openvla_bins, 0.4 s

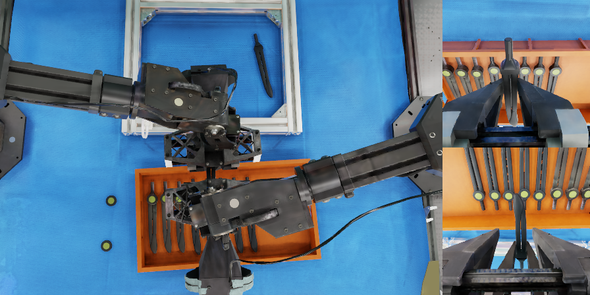R -9 85 659, -2 7 100, -100 3 -3, 38. L -18 29 695, -5 34 94, 100 -5 7, 12. Camera 787, 4 -19 -98

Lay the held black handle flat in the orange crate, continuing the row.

128 129 136 128 128 128 150 128 128 129 128 128 128 0
